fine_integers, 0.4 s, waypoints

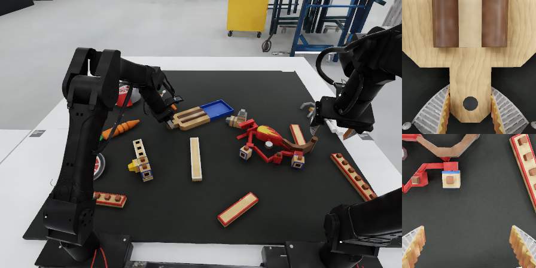R 242 -313 203, 24 -6 -97, -24 -97 0, 70. L 494 161 22, 19 -30 -94, -84 -54 0, 30. Camera -195 -3 566, 75 4 -66, 4 -100 -1
24222,-31287,20289,30623,-3644,3896,7004,49357,16120,2211,25695,-14108,4716,2991

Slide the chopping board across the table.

24224,-31260,20285,30629,-3648,3894,7002,48163,19532,2695,26374,-13999,3915,0
